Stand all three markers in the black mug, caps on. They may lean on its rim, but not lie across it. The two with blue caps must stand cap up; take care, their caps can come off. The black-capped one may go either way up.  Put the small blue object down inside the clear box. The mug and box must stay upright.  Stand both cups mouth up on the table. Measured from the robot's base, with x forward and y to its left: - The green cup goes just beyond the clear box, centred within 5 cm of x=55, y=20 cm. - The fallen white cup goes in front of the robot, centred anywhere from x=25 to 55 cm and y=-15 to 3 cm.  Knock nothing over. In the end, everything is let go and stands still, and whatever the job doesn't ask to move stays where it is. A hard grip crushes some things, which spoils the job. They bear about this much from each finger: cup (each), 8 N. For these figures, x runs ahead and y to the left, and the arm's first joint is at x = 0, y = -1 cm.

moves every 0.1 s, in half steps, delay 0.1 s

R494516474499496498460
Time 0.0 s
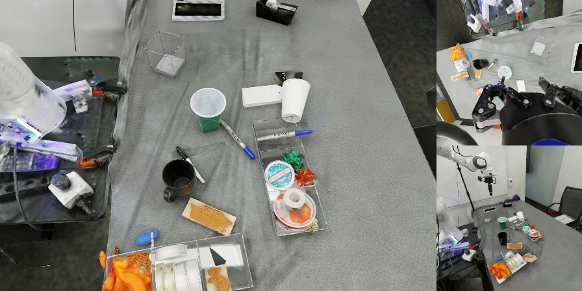C563 R481599391491598485511516598088e375504364

R487532451499492498460
R481546428500490496460
R481536432498490494465
R478536425497488493475
R474534422496486491485
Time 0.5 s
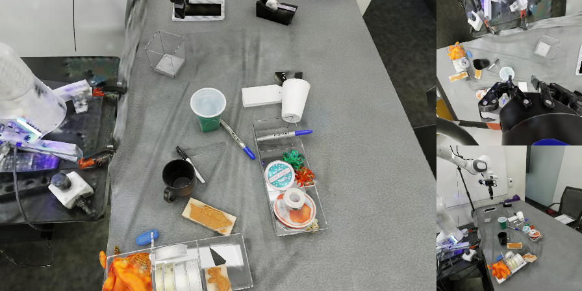C563 R480605384491598485509516598051e374504363

R471540414498484490494
R474530431497488493500
R472532427497488493500
R473534424497486493500
R471542414498484490500
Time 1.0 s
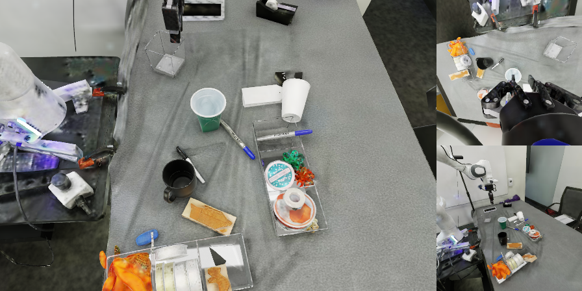C563 R477612373495599484503516599040e369504362

R476532432499488492500
R474532431497488493500
R475534428497486493500
R473540418496484491500
R475530434497488493500
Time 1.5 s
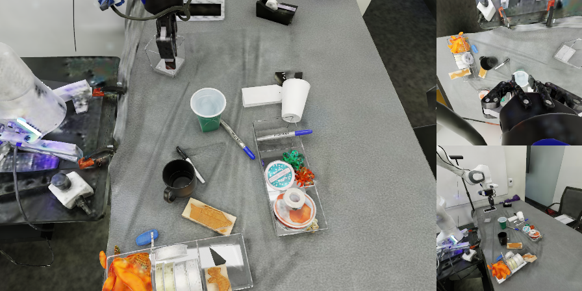C563 R474620360499599483498517599040e366504361

R475532433497488493500
R474532431499486492500
R473538418499484492500
R475530434497486493500
R475530434497486493500
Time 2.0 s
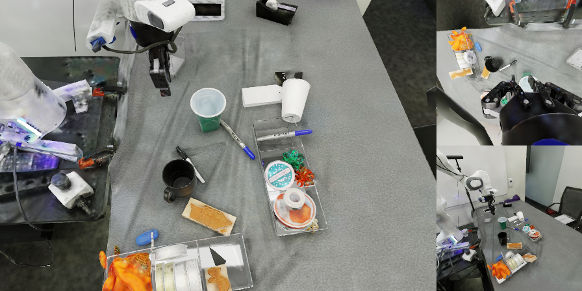C563 R471628348503599483492517598040e364504359

R475534434497486493500
R473540423497484493500
R477530438498488494500
R478534436500488494500
R480538435500486494500
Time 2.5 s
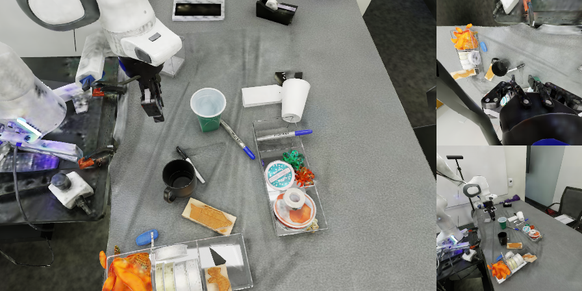C563 R467635336507598483487518597040e365504358

R477546423498484494500
R480538441498488496500
R481540439498488496500
R482542436498486494500
R480548424498484494500
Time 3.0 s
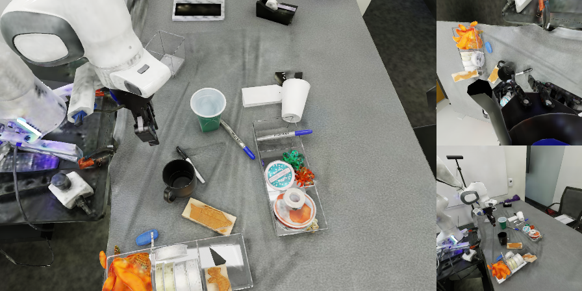C563 R464642324511598483482519596040e369504356

R480540441498488496500
R479542439498488496500
R482544436498486496500
R480548424498484494500
R482538440498488496500
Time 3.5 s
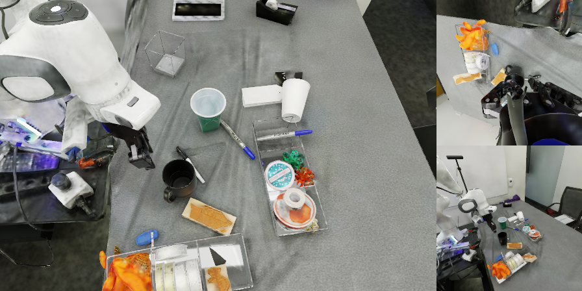C563 R461649313515597483476520595040e378504352

R482542436498488496500
R485542433498486496500
R484548420498484496500
R488538434497488497500
R489542431497488497500
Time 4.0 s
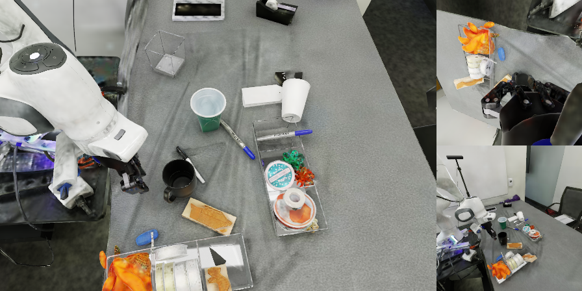C563 R457657301519597484471521593040e388506345

R490544428498488496500
R489546425498488496500
R491540437500488496500
R494538442500488496500
R500532452500488496500
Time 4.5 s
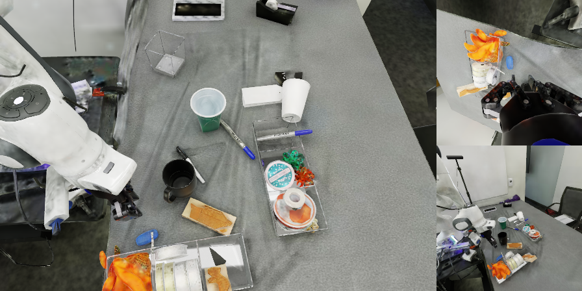C563 R453664289521597484467522592040e395510334

R503528460498490496500
R505524465498490496500
R506520472498490496500
R502514473498492496500
R498512475498492496500
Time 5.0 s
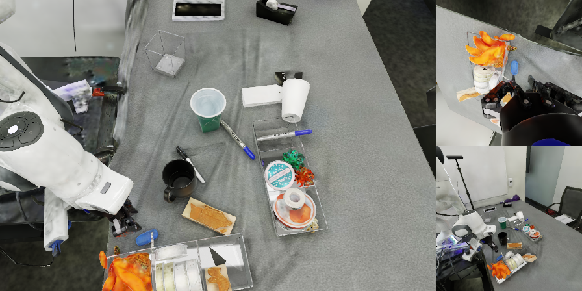C563 R452669283523596485464523590040e398514326

R499510477498492496500
R501510480498492496500
R502510480499492498500
R505506485499494498500
R504502490
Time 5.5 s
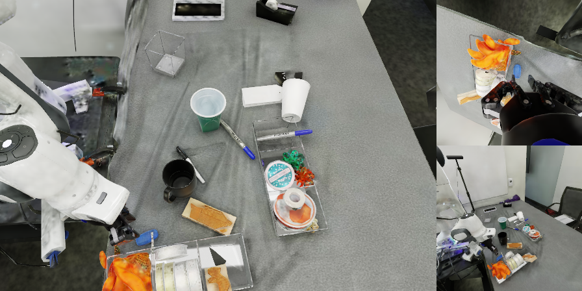C563 R451671279524596485462523590040e398516322

R504500494
R506498498
R506498498
R506498498
R504498498
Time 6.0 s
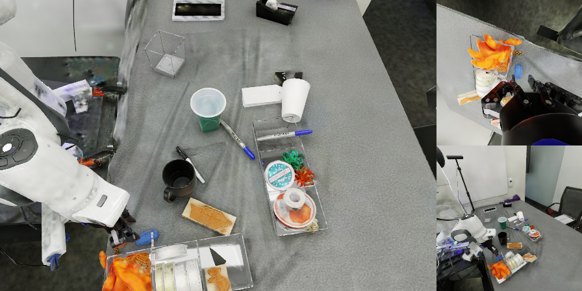C563 R451672279524596485461523589040e398517320

hold
hold
hold
hold
hold
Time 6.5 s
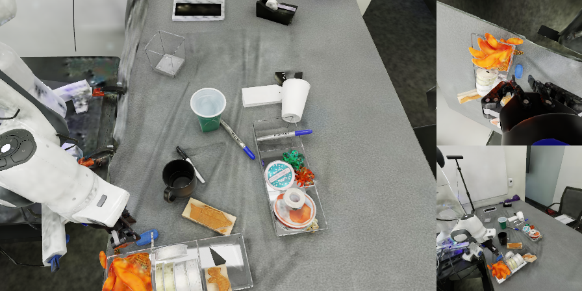C563 R451671278525596485460524589040e398517320

R503514497502498499500
R507526495503498497500
R510540492505498496500
R511548489505496496500
R511550491
R511546491
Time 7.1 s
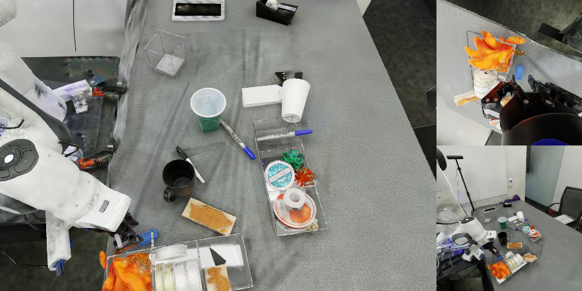C563 R452676278527596488459523588040e400521315

R512544493
R511540491
R509534490
R507530491
R504526490
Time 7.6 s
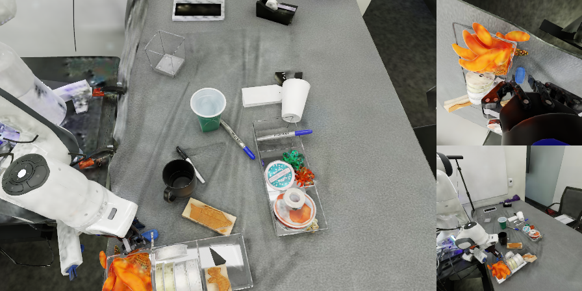C563 R455683277528595490458522588040e404527310

R502522488
R500518489
R498514490
R496508491499504503460
R494506492499504503460e505502502
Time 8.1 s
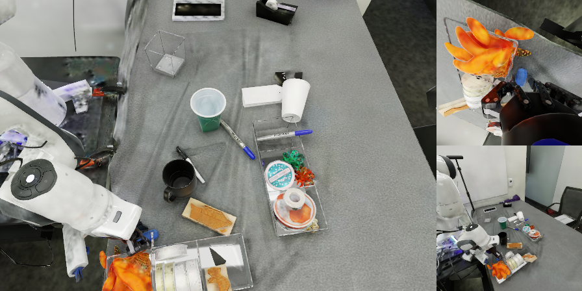C563 R456686277528595490458522588038e407530308

R495502493499504503463
R495502493499504503472
R495502493499502503472
R495502498499502503472
R496502500
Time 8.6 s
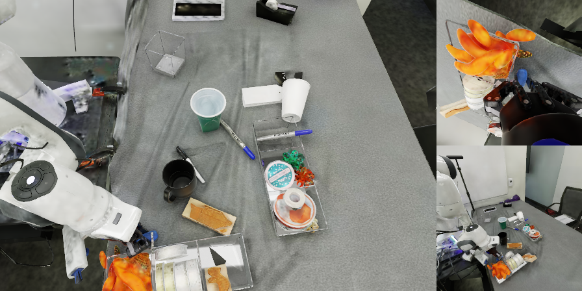C563 R456686276528595489459522588027e408530308

R496502502
R497502503
R495502504
R489486509
R482472514
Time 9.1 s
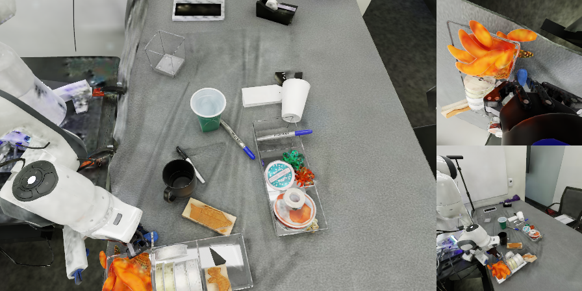C563 R456686276528595489459522589027e408530309

R474452521
R468432526
R464412532
R461400536
R462380544
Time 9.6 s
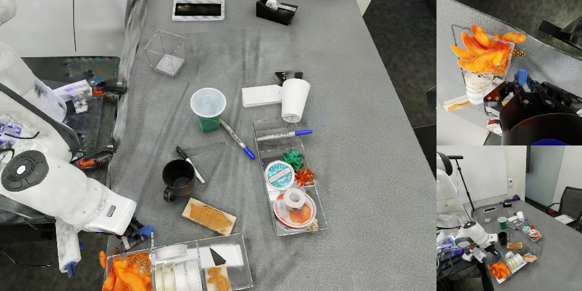C563 R453681279528595489458522588027e402525312

R469384545
R466390533
R468410522494504502490
R465408521493504505490
R467390531495504504490
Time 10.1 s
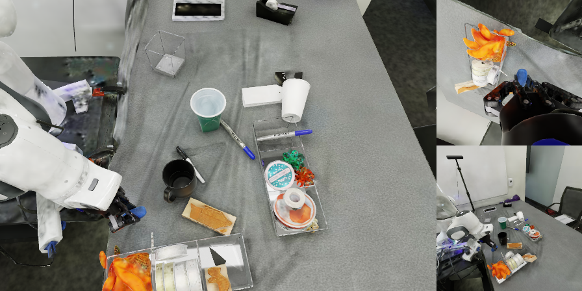C563 R451664287530595491458521588027e383514320

R473404524495504504490e329478572
R483410511494504502490e352482565
R493412494490504497490e376484562
R497420482490504496490e402486557
R497436477490504496490e429490549
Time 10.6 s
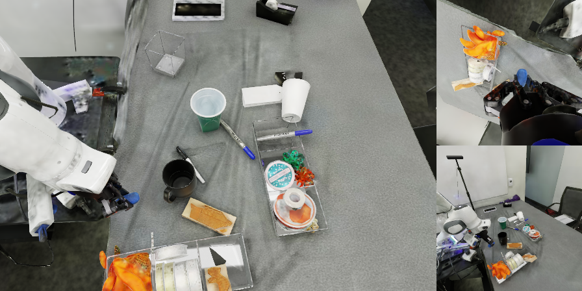C563 R448658293526596493458518589027e368511325

R495456478492502497490
R498474484
R504484488
R505486487
R507488486
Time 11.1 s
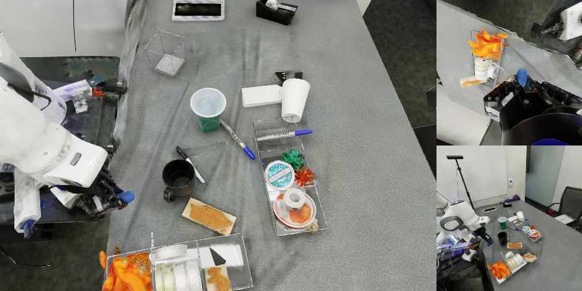C563 R447653292527596490459520589027e360511329

R507488484
R505488485
R505490485
R504492488
R503496492
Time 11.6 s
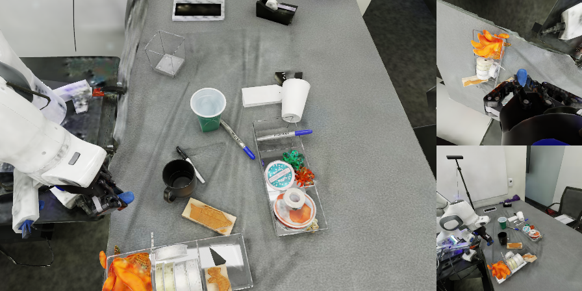C563 R448652291527596489459522589027e359510330

R503498497
hold
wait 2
R512488525501500502490
R525478550502502504490
R532468573502504506490
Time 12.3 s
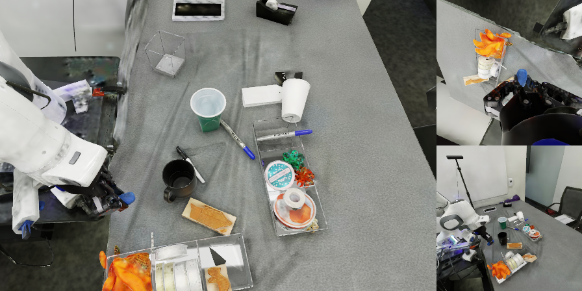C563 R449650291527596489458522588027e358511330

R525472566e413536473
R525466567
R527464571504504498490
R532462582504504500490e430544462
R524470568503504503490e439546458
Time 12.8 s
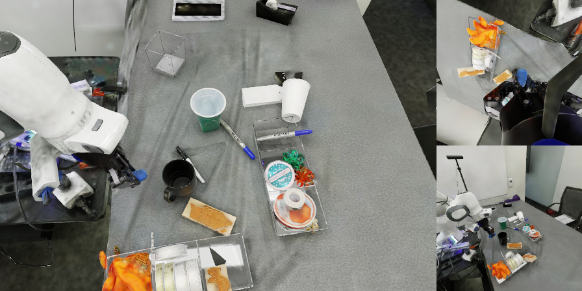C563 R455645303524597489458520588027e349514328

R527470571503504503490
R530466574503504501490
R535462581503506503490e477542444
R527472567503506503490e484542444
R527472571504506505490
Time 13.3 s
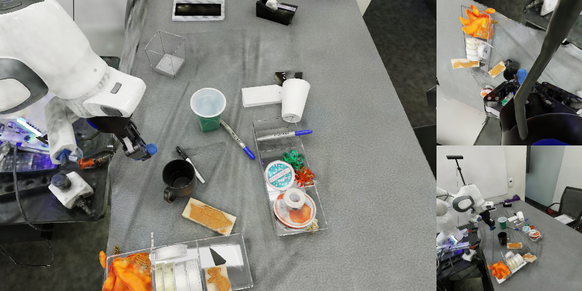C563 R461639316521597490457518589027e343519322

R530468572503506503490
R533466580504506505490e525518455
R528474562502506504490e527514461
R525478566502506506490
R523480571502506506490
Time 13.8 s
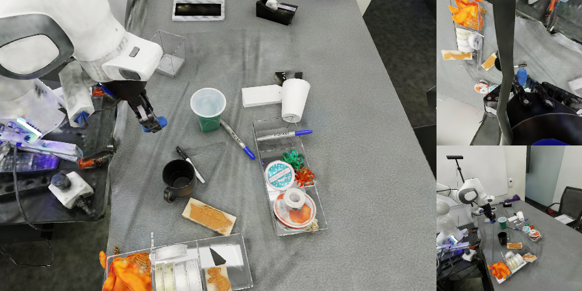C563 R466634330519598493457515589027e345523314

R523480582503508507490
R520484565500506506490
R517490567499506507490e557486492
R515494569497508508490e563482496
R515496578497508510490
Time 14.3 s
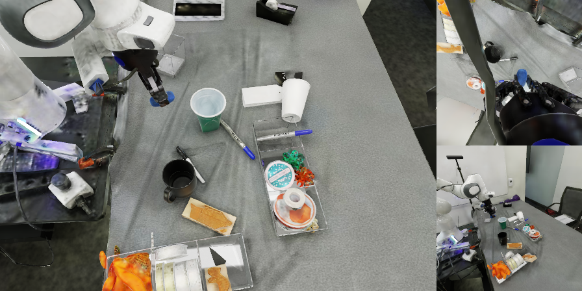C563 R469630345517598496457511590027e352523311

R513498564497508508490
R511504563497508508490
R508508566497508508490
R505512576497508508490
R506510562496506506490
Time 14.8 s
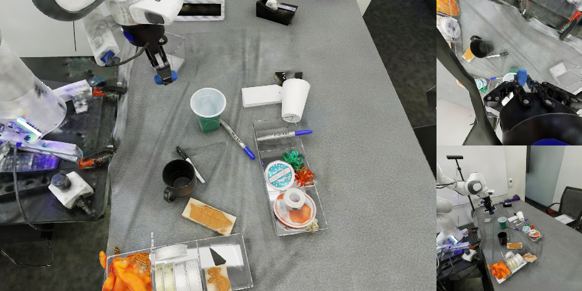C563 R469630360513599498458508590027e362520311

R505516565496506506490
R503520570496508506490
R503524581498508505490e578470542
R506520567497508503490e567474537
R504524568497508503490
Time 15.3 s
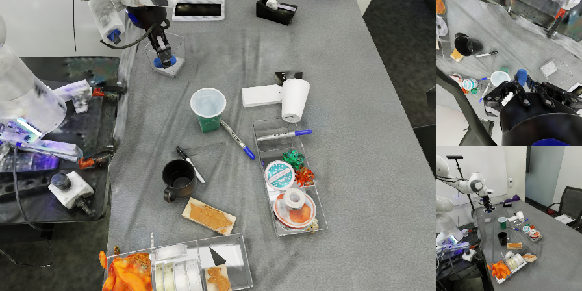C563 R467632375509600497458506591027e371517315

R500530569500508504490
R497536577500508504490
R501534560499508503490
R502536562499508503490
R501536566499508503490
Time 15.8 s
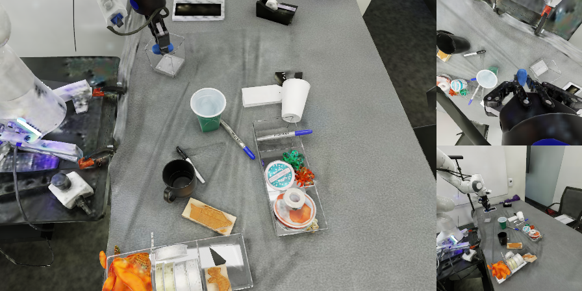C563 R464635389506600498459504591027e381513321

R499538576500508504490
R504534561499508503490e555482570
R504534561496508502490e553482578
R503536566498508501490
R500536574499508503490
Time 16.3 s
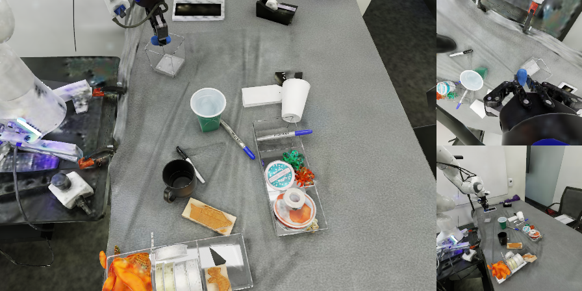C563 R460641403502600500459501591027e390510332

R504532561498506501490
R509530553496506500490
R511526543497506497490
R513524536497506497490
R514522529497506497490
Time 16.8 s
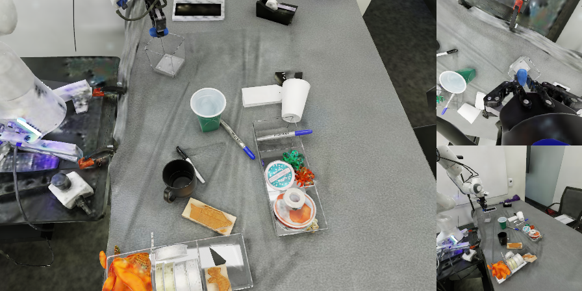C563 R457645416499600501460499592027e395508344

R514520523497506497490
R516516517
R516514513
R515512511
R515512509
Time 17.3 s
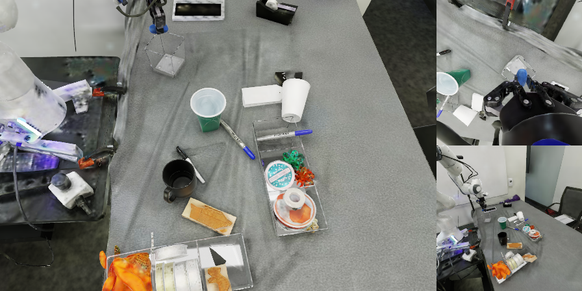C563 R456647421498600501462499593027e396507353

R515512509
R515510505497500499490
R517508499
R520506496
R519504492
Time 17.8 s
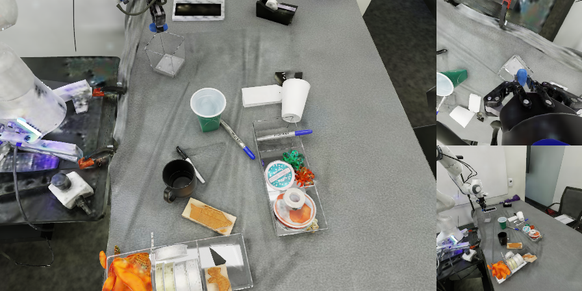C563 R456648424497600501462498593027e395507358

R516504491e500500511
R514504492
R512504493
R508504494
R505502496
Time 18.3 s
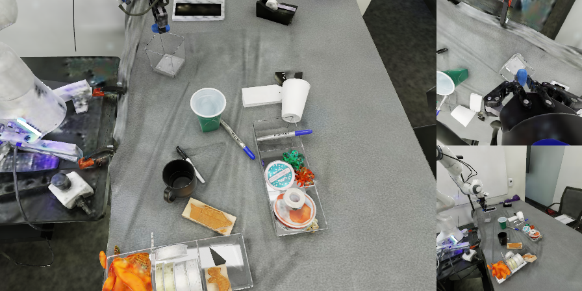C563 R457649423498600500463499593027e396507359

hold
hold
hold
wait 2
R494522500
R500530500
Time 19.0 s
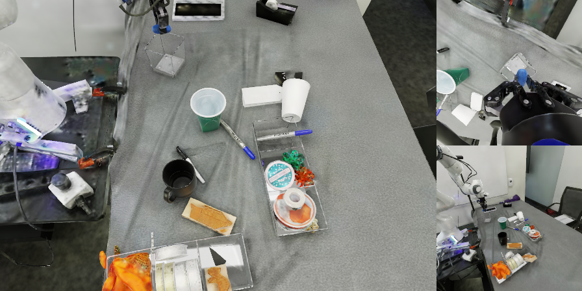C563 R458649423499600500462500593028e395507361

R500540500501502497490e519508531
R500548496498502496490
R494540496
R486560497
R480582499501504508490
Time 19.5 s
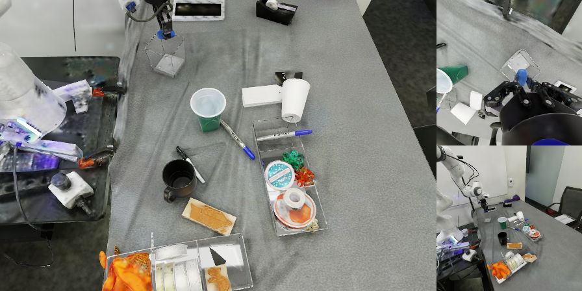C563 R460654423503600499461502592028e399508364

R477574501502504510490
R472574505503504514490
R473568507505504511490
R477564507502504510490
R476564505501506508490
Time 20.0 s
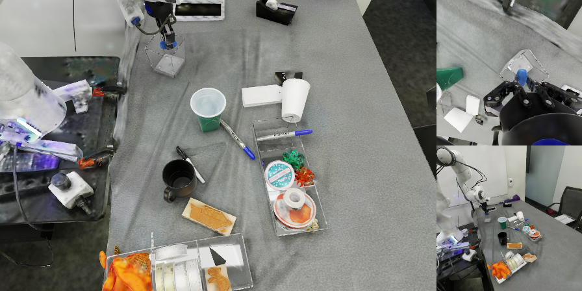C563 R461664422503600499461502592028e411513361

R476556505501506508490
R476550504501504508490
R475546502501504508490
R474544500500504506490
R474544500500504506490
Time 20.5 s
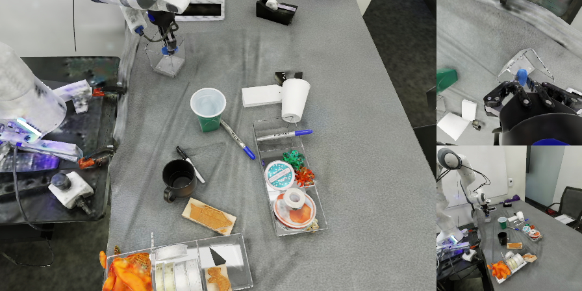C563 R461670423502600500461501592028e418517362

R474544500499504507490
R474536500499504507514
R473530498499504509506
R470528500499504509506
R468528496499504509500
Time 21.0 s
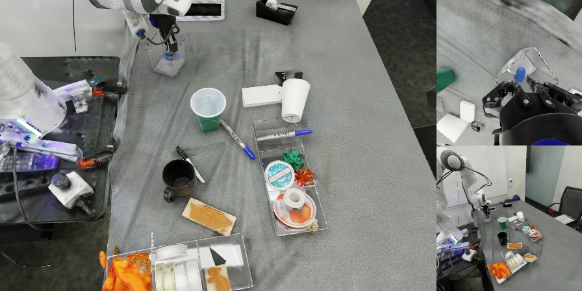C563 R462673423503600500461501592033e421518363

R468528496499504509500
R468528496499504509500
R468526496499504509500
R466526497499504509500
R466526497499504509500
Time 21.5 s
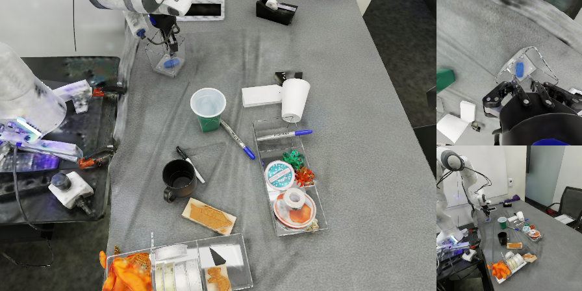C563 R462673423503600500462501592033e421519362

R465526495499502509500
R465516495499502509500
R465504495499502509500
R465482495499502509500
R467460494499502509500
R471440488497502508500
R475428476493500505500
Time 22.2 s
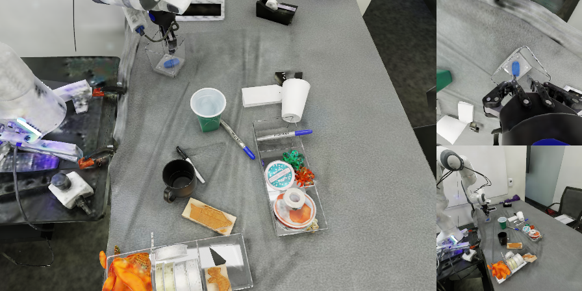C563 R461670426501600503463497593033e419517362

R474408468491500504540
R475402465490498502540
R473424455487498501540e321442584
R475444439480498499540e302460629
R475452443480498498533
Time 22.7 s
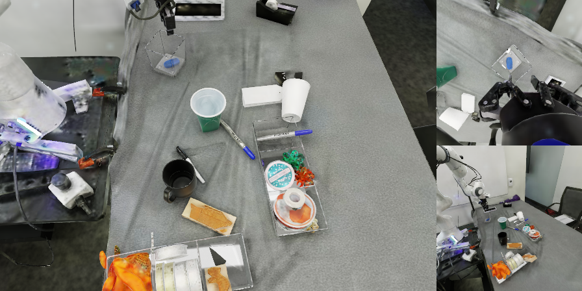C563 R460652429498600508464491593059e400509363

R482422451481498495524
R487434464484498493515
R490450471487498495505
R488474477491498499500
R482496477495500504500
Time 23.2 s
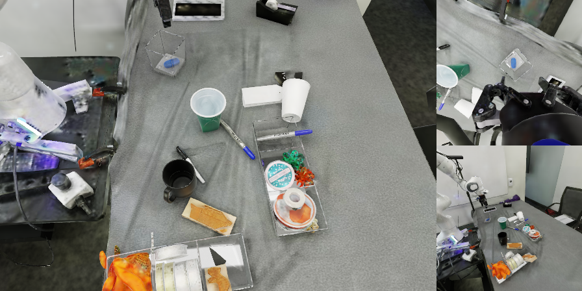C563 R460642426502600501463499593088e375507379

R481506480497500508500
R479510481497500510500
R481508484499500507500
R487506488
R494504492
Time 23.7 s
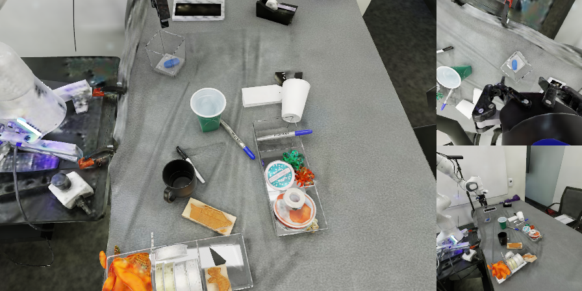C563 R458641424500600500463499593088e372507380

R498500494
hold
hold
hold
hold
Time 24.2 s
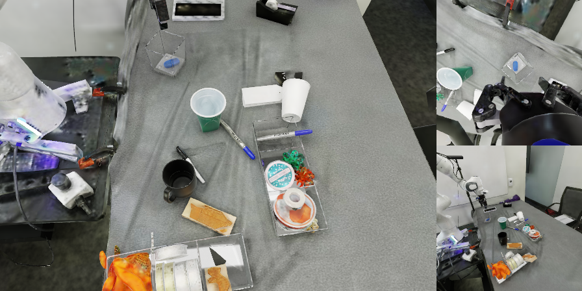C563 R458642423499600500463500593088e372507381

hold
R499502503
R516512487489492511500
R527524472482486520500
R536520477484488519500
R541514494493492525500
R542510507500494522500
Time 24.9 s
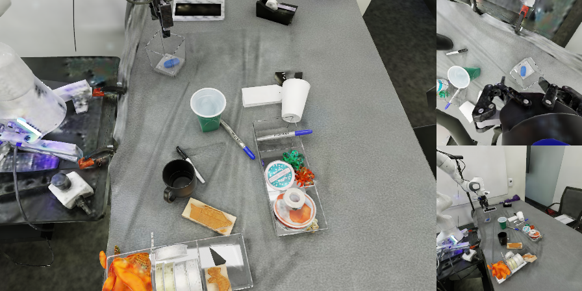C563 R459645415494599486455510589088e381507378

R552516505495492526500
R560526495490490532500
R567538483483486537500
R569548478479484539500
R572556475477484538500
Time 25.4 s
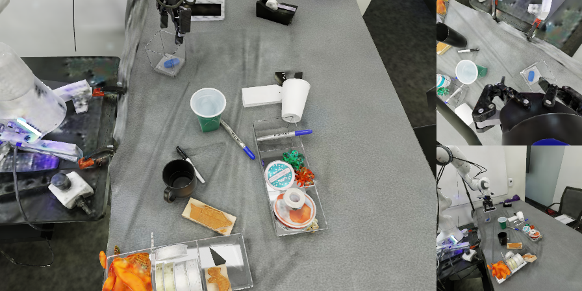C563 R467646408480594472445512582088e410512359

R573558472474482537500
R575560467472480537500
R578562464472478537500
R579566461470478538500
R580568458470478536500
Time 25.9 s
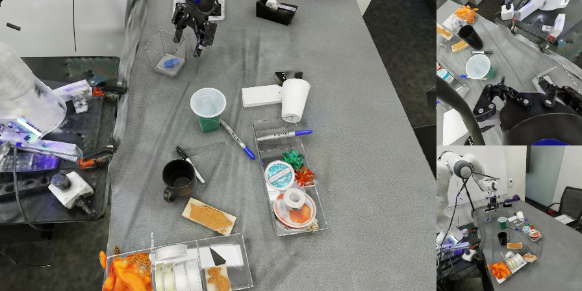C563 R478651399464580452432513572088e433529359

R579572457470478536500
R578574453467476535500
R577576451467476535500
R573574453468478533500
R567572457471482529500
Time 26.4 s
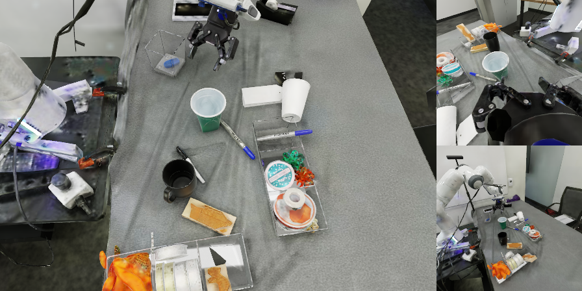C563 R489656390458560432419508558088e446549369

R558568463474484526500
R543558474481490517500
R536554477484492513500
R531550476485492511500
R532548472484492509500
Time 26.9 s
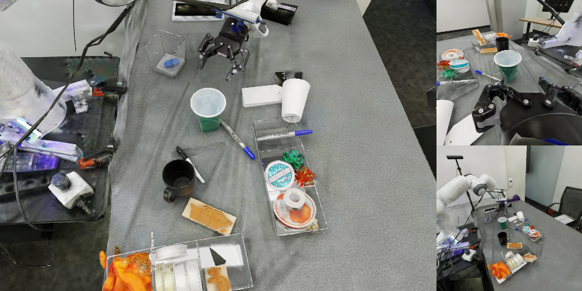C563 R496661386456545422413502550088e451564378

R528548473486492508500
R526550474486492508500
R524550473486492508500
R522550474486492508500
R520548475487492505500
